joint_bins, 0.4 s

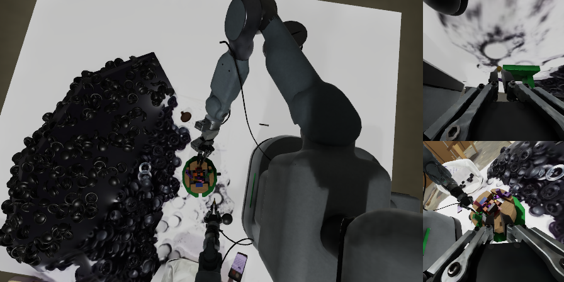R joints 14 36 -113 100 81 19 -18, 302 -86 214, 15 81 -57, 80 -44 -40, 15. L joints 6 -41 108 -90 137 15 1, 198 110 61, 4 -67 -75, 99 14 -8, 9. Camera 246 -89 1187, 2 -12 -99, -99 -16 0

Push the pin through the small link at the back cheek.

128 128 128 128 128 128 128 38 97 156 120 96 77 76 100 0
